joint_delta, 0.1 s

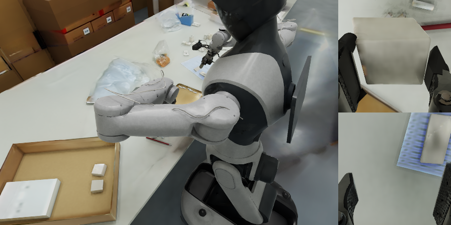R joints 19 10 -22 -122 -5 28 58, 347 -436 130, 37 -4 -93, -9 -100 0, 69. L joints -15 -50 25 -126 19 1 -70, 303 138 105, 17 4 -99, -99 -3 -17, 53. Camera -95 609 874, 38 -55 -74, -82 -57 0

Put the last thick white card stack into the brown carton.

R504499515461486454527501 L469572498474480473490459
